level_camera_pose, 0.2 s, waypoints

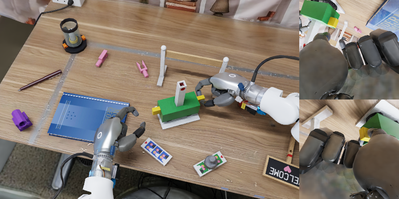R 168 839 510, -51 86 -5, 18 5 -98, 14, tips -39 -153 232, -38 -173 231, -11 -138 135, 9 -142 131, 21 -151 119. L -32 800 411, 71 49 51, -57 -2 82, 27, tips -53 152 228, -50 187 228, -18 148 133, 0 151 127, 13 162 117. Camera 903, 0 86 52, 100 0 0
R542710378449586495518505402014t500500500i500500500m500500500r500500500l500500500 L492700353571549551443498582027t500500500i500500500m500500500r500500500l500500500

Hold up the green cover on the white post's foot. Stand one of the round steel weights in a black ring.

R542711377449586495518505402000 L492700353571549551443498582030t500501500
